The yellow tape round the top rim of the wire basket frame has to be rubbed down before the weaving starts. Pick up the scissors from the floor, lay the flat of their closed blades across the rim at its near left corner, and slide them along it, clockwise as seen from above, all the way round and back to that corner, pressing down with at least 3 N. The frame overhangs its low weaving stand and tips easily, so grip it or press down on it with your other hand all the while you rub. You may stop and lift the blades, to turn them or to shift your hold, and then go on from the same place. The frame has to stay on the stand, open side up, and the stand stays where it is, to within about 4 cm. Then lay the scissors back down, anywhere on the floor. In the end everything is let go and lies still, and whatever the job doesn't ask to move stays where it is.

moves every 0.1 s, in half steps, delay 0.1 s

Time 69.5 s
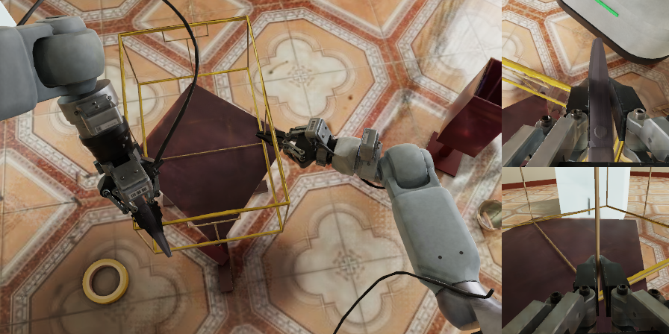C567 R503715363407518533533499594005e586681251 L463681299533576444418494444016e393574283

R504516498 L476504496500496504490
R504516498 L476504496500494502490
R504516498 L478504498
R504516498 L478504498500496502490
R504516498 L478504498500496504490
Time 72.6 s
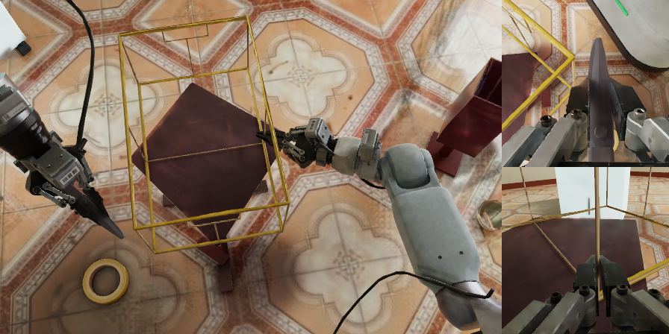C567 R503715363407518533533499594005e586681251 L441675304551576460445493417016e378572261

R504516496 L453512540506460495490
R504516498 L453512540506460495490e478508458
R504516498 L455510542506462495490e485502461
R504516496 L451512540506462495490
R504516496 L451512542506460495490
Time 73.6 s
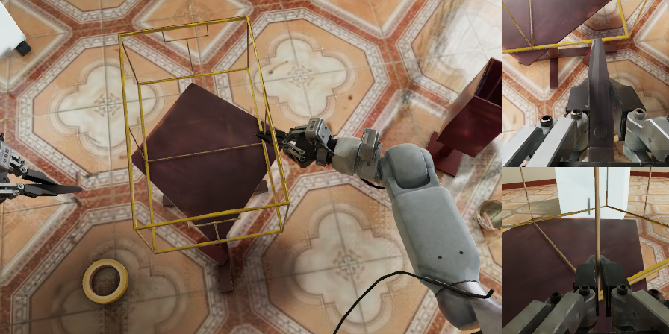C567 R503715363407518533533499594005e586681251 L417687320567574505508500400016e367581243

R504516498 L486558527502480498490
R504516498 L490560523502482498490
R504516496 L496562524502486496490
R504516496 L498562524502488496490
R504516498 L500536522504490498490
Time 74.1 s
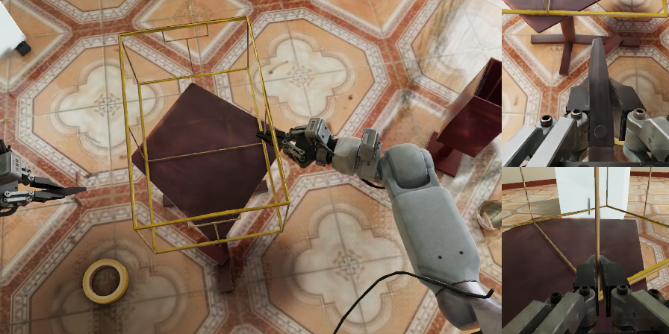C567 R503715363407518533533499594005e586681251 L414705325566574516524499403016e363593242

R504516498 L500534522504490498490
R504516496 L498548524504488498490
R504516496 L498564522502486496490
R504516498 L500534522504490496490e491598461
R504516498 L501524532505488494490e501588470
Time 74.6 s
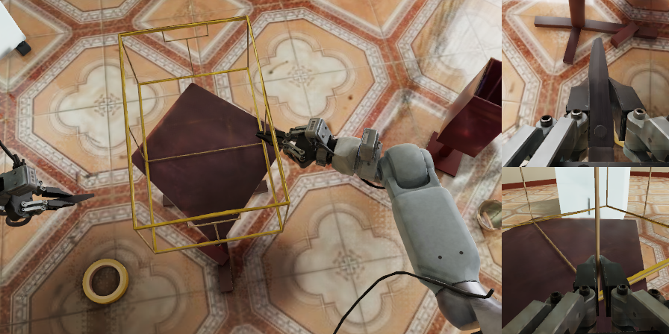C567 R503715363407518533533499594005e586681251 L412720326564574521532499405016e360615237

R504516496 L495538535506488497490
R504516496 L501558530504484496490
R504516498 L498532526504490498490
R504516498 L498530528504490498490
R504516496 L495544531504486498490
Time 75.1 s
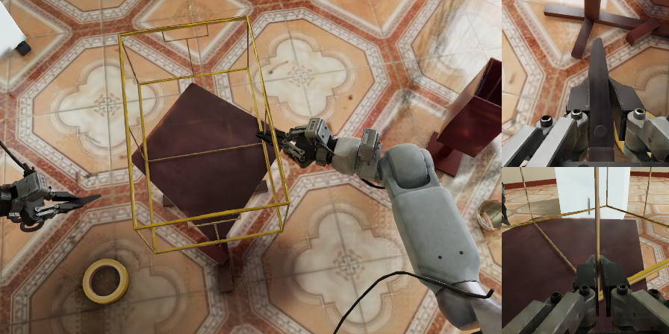C567 R503715363407518533533499594005e586681251 L411733331562573529541501409016e362635232

R504516496 L496562526502484496490
R504516498 L496536522504490498490
R504516498 L494532527504490498490
R504516496 L495544531504488498490
R504516496 L496562526504486496490
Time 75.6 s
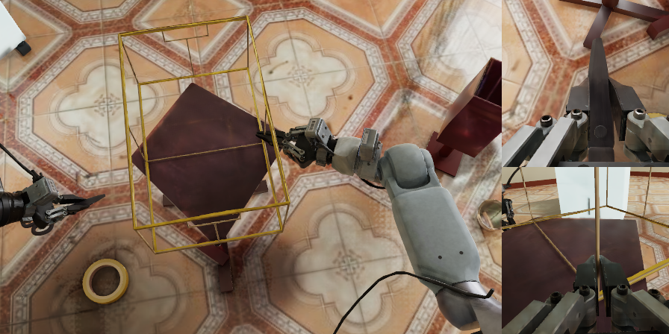C567 R503715363407518533533499594005e586681251 L410747334560573534549500413016e366646231

R504516498 L496536522504490498490
R504516498 L492534525502490498490
R504516496 L493544533504488498490
R504516496 L495562531504484498490
R504516498 L494538523504488498490
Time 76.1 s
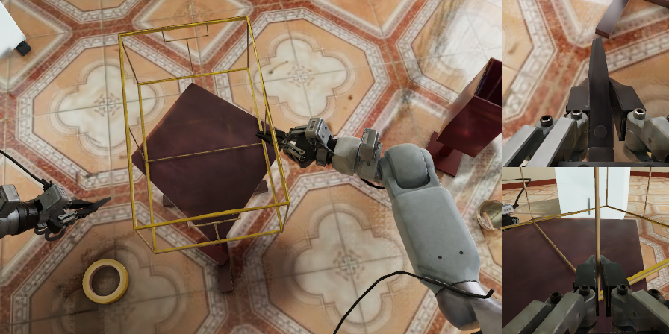C567 R503715363407518533533499594005e586681251 L409764337556572541558500419016e373659233

R504516498 L494534523504492498490
R504516496 L492546529504490498490
R504516496 L496562526502488498490
R504516498 L494538521502492498490
R504516498 L492534521504494498490
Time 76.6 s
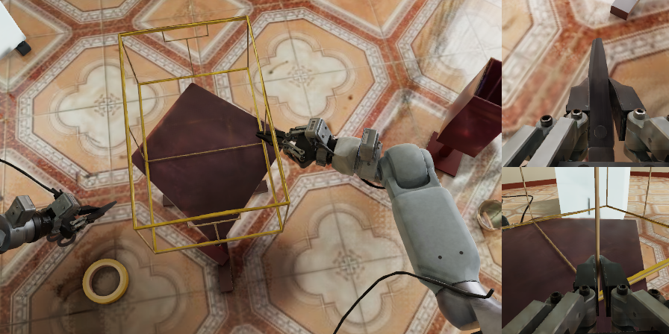C567 R503715363407518533533499594005e586681251 L409777339554572544563500423016e380669237

R504516496 L494540521504496500490
R504516496 L499546514
R504516498 L495534516
R504516498 L494522519502496498490
R504516496 L495516516
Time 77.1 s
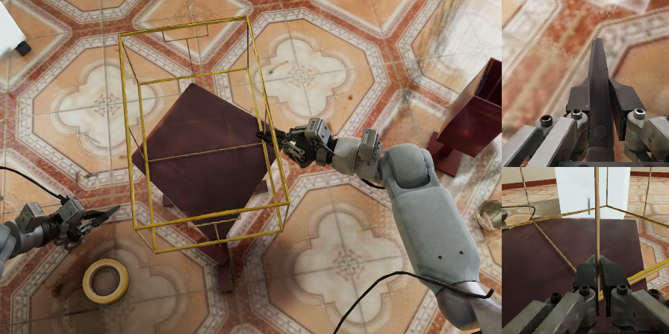C567 R503715363407518533533499594005e586681251 L408788340554571545564500423016e387675242

R504516496 L497512514
R504516498 L499508514
R504516498 L499506514
R504516496 L499504516
R504516496 L499504516
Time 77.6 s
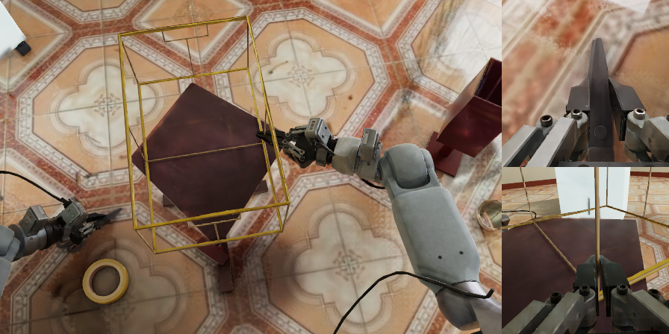C567 R503715363407518533533499594005e586681251 L408793340553572545565500424016e390677245

R504516498 L501504514
R504516498 L501500514
R504516496 L499496512
R504516496 L499496510
R504516498 L501496510
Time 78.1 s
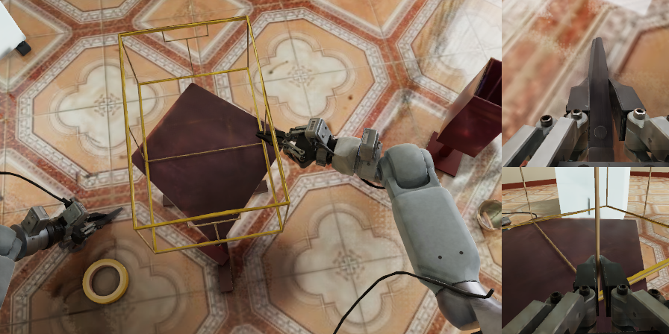C567 R503715363407518533533499594005e586681251 L408794341554571546565500424016e392678248

R504516498 L501496510
R504516496 L501494508
R504516496 L501494508
R504516498 L501494508
R504516498 L499494508
R504516496 L499494508
R504516496 L501494508
R504516498 L501494508
R504516498 L499494508
R504516496 L499494508
R504512496498500498540 L499494508502498500536
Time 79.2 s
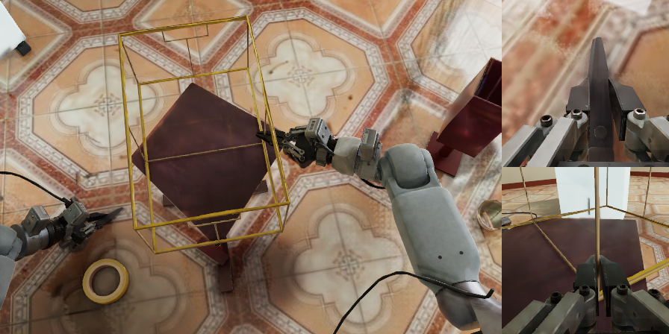C567 R503715363407518533533499594005e587681251 L408794341554571546565500424016e393678248

R504510498498500498540 L499494508502498500536
R504494500498500500538 L499496508502498498531
R501478506502500502519 L499496508502498498513
R522470498504500502507 L493468507
R545466490 L490442503
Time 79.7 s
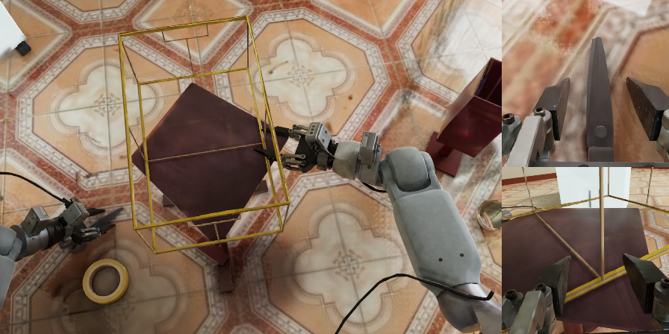C567 R505718361407520532533500594049e589680249 L407793340553571546565500424050e390676245

R561466487 L484428497
R557464485 L487428493
R555460483 L479434486
R555460485 L475436484
R549460488 L477442486
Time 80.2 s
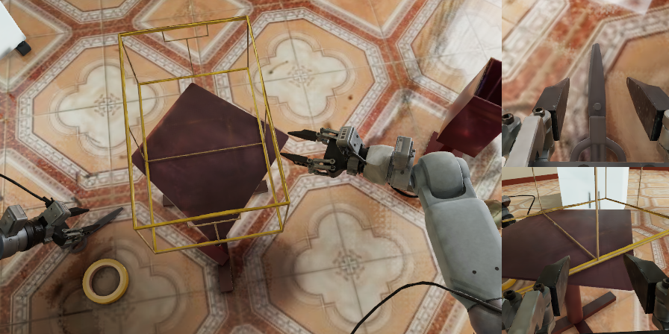C567 R520713356408521532533500594049e597678244 L401778335553571546565500424050e379668235

R539462491 L481448490
R531466491 L486456495
R516474497 L492472503
R514476499 L494476503
R514474499 L494474503
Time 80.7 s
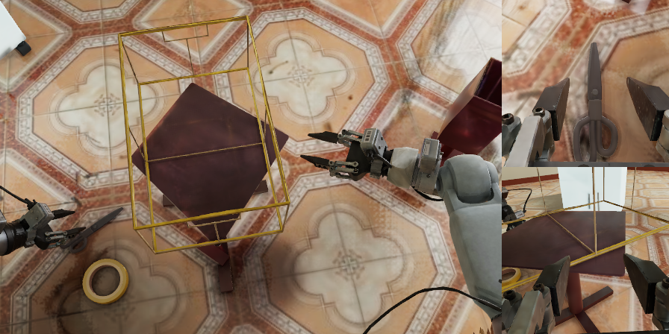C567 R527709353408520532533500594049e602676240 L397771332554571546565500424050e373661230

R518474498 L488474503
R512476499 L492476505
R510478499 L494478505
R510478501 L495478506
R510476501 L493478507
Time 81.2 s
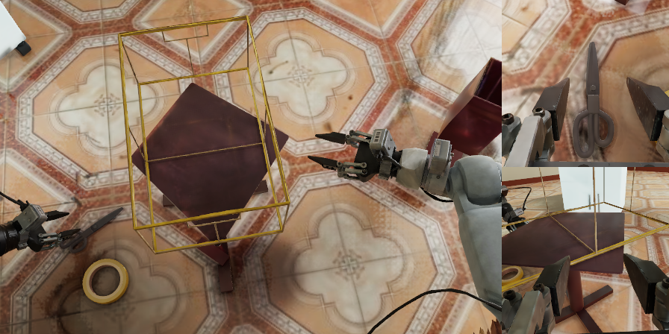C567 R531707352408520532533500594049e604675239 L395767330553571546565500424050e371658228

R508478501 L495480506
R504480502 L497486508
R500484502 L501490510
R498484504 L501490510
R498484504 L501490510
R498484504 L499490512
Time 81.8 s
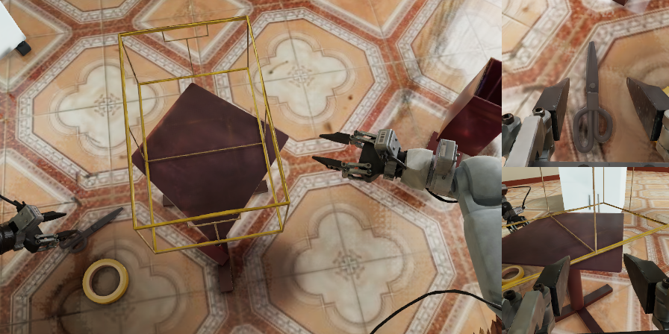C567 R532707351408520532533500594049e605675238 L394766329553571545565500424050e370656227

R498484504 L499488514
R498484504 L499488514
R498484504 L499490514
R500488504 L499490514
R500492502 L499488514
R500494502 L501488514
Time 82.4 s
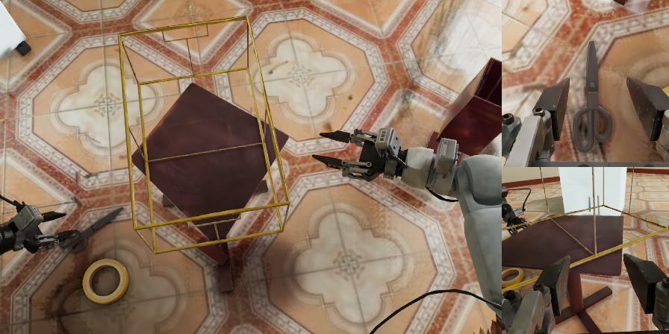C567 R532705352407520532533500594049e605675238 L394766329553571546565500424050e370656227

R500494502 L501490512
R500496502 L499490512
R500496502 L499488514
R500496502 L499488514
R500496502 L501490512
R500496502 L499490512
R500496502 L499488514
L499488514
L501490514
L501490514
L499488514
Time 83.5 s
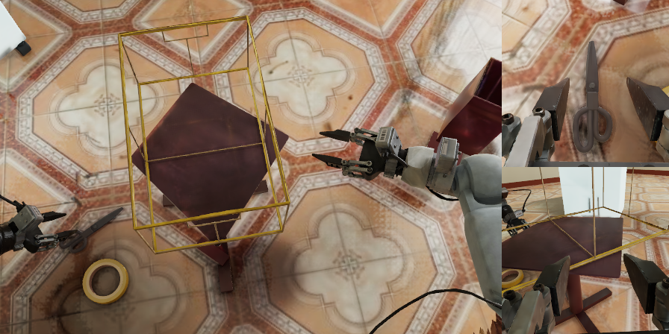C567 R532705352407519532533500594049e605675238 L394766329553571546565500424050e370656227

L499488514
L501490512
L501490514
L499488514
L499488512
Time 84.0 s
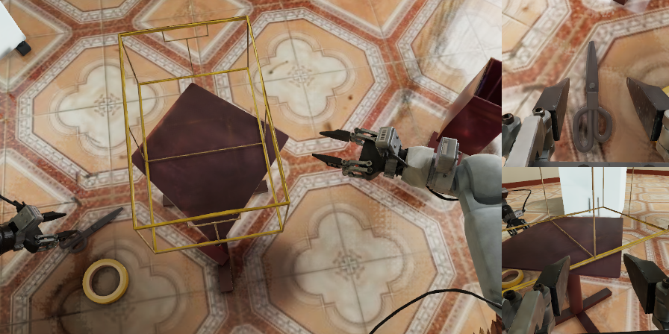C567 R532705352407519533533500594049e605675238 L394766329553571546565500424050e370656227

L501490514
L501490514
L501490512
L501490512
L501490512
